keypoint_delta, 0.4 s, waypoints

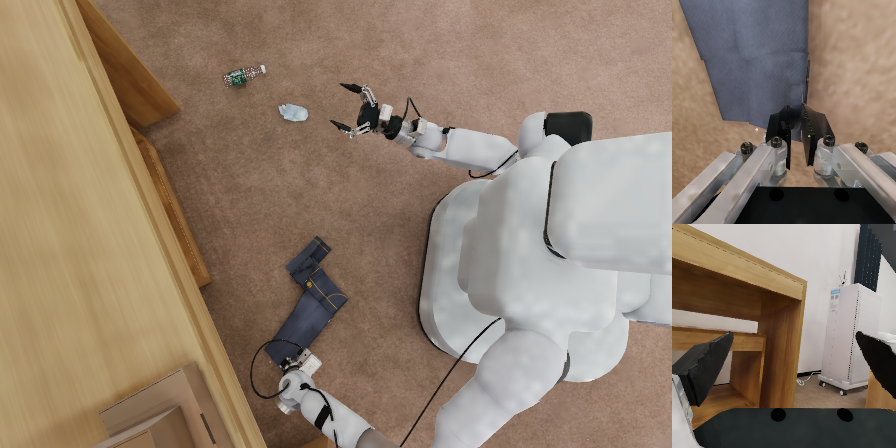R -3 938 488, -88 -42 21, 27 -10 96, 98. L -146 1383 -232, -16 99 4, 70 14 -70, 12. Camera 1441, 0 98 18, 100 0 0

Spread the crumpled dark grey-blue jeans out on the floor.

L496508493497498511514501494
